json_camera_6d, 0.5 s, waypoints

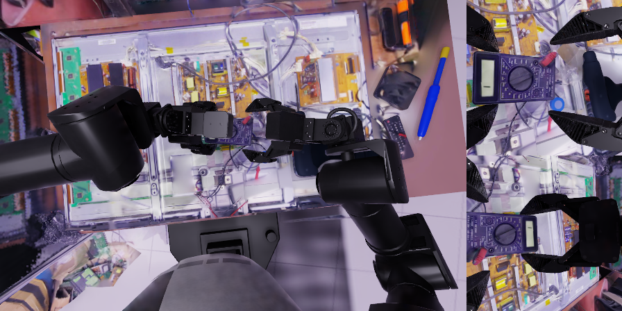R 24 -64 602, -68 -9 73, 7 -100 -6, 92. L -46 -68 629, 41 -3 91, -7 100 6, 72. Camera 760, 2 -3 -100
{"right": {"position": [0.024, -0.064, 0.602], "rotation": [-0.731, -0.014, -0.683, 0.073, -0.996, -0.059], "gripper": 0.092}, "left": {"position": [-0.046, -0.068, 0.629], "rotation": [0.911, 0.085, -0.404, -0.068, 0.996, 0.058], "gripper": 0.072}}

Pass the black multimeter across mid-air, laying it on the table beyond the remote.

{"right": {"position": [-0.007, -0.067, 0.633], "rotation": [-0.730, -0.013, -0.683, 0.072, -0.996, -0.057], "gripper": 0.052}, "left": {"position": [-0.046, -0.068, 0.629], "rotation": [0.911, 0.084, -0.404, -0.066, 0.996, 0.058], "gripper": 0.031}}
